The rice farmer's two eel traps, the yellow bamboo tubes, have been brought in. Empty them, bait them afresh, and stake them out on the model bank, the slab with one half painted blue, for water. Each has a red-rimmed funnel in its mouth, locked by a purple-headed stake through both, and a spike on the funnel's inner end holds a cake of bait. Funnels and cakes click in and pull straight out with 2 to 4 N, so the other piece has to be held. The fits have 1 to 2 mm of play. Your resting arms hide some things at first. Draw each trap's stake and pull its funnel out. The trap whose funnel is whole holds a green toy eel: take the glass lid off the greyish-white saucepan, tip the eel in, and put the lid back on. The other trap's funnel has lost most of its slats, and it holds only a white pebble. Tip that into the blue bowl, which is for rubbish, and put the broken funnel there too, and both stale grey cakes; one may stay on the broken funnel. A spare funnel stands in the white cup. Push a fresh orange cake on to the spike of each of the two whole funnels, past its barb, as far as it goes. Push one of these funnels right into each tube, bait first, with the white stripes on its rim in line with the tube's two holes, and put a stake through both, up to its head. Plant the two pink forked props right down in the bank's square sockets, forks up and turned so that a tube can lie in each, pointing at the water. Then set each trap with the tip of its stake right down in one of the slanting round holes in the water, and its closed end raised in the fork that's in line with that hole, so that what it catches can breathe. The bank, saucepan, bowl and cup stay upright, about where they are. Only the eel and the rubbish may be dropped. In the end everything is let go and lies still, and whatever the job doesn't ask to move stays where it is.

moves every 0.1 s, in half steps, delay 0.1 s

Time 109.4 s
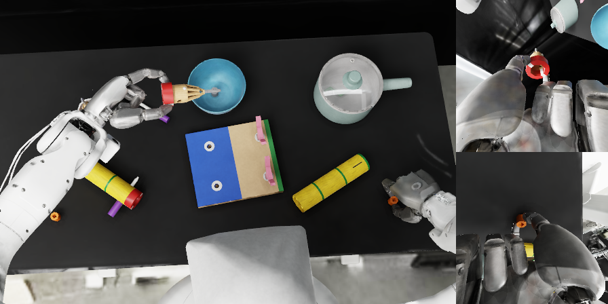C574 R604816305502600499514499401016e621692263 L471746346595528510485516598045e394712246

R500488500500500500506
R500476500
R501472503
R499472502
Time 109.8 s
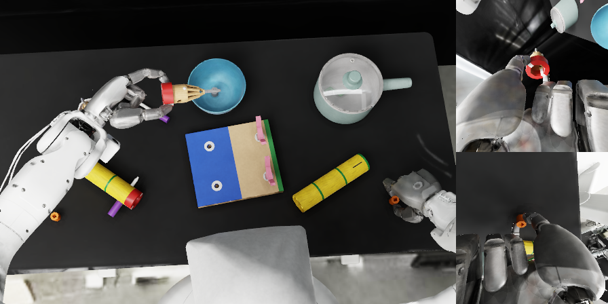C574 R604813305502600499514499401016e621689263 L471746346595528510485516598045e394712246

R500470500
R500476500
R499488502
hold
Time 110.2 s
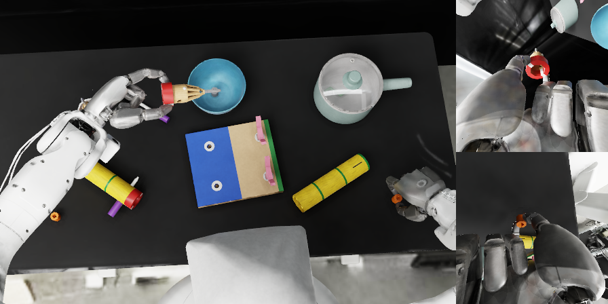C574 R604808305502600499514499401016e619685261 L471746346595528510485516598045e394712246

hold
hold
L510504498501500498500e501506503
L532516491500502494500e505518509
L559534483498508488500e513536516
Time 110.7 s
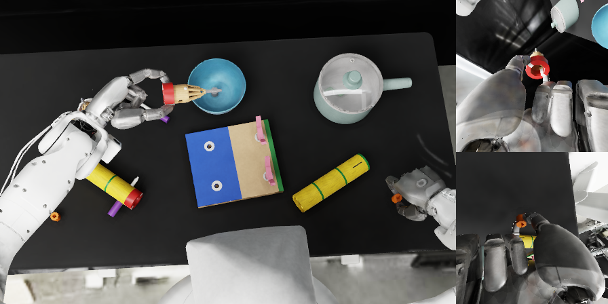C574 R604808305502600500514499401016e619685261 L473747345596526509486516598045e395715247

L582546473496510483500e519556521
L597552464494508478500e525570519
L601552455494508474500e530582512
L598546452493506471500e533588505
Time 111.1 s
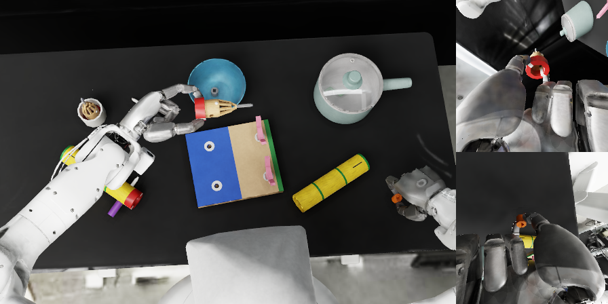C574 R604808305502600499514499401016e619685261 L490755339599514504494520598045e399726250

L588538454491500468500e536590496
L573530459491498468500e536584487
L556522465494496474500e532572481
L539514473495494481500e525554480
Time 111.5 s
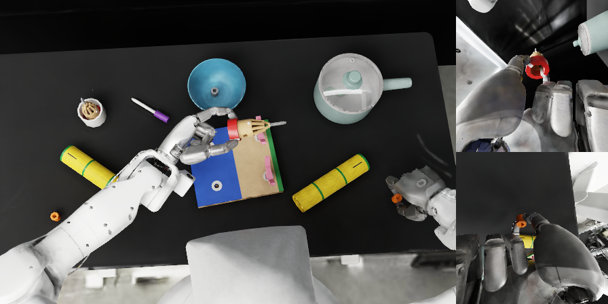C574 R604808305502600499514499401016e619685261 L508762330599490504499526597045e406744249

L522508483496496488500e514532486
L508504492e507512494
L501500498
hold
